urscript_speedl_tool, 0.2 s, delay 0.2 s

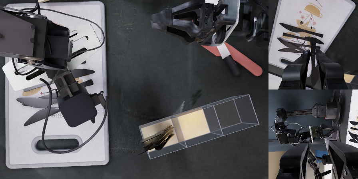R 48 488 146, -99 0 13, 0 100 -1, 26. L -124 578 97, -3 100 2, 88 2 48, 10. Camera 709, 2 100 7, 100 -2 0

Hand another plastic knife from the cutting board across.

speedl(in_tool([0.000, 0.000, 0.000, 0.00, 0.00, 0.00]), a=5) # right
rq_move(155) # right
speedl(in_tool([0.005, 0.013, -0.037, 0.01, 0.00, -0.75]), a=5) # left
rq_move(247) # left
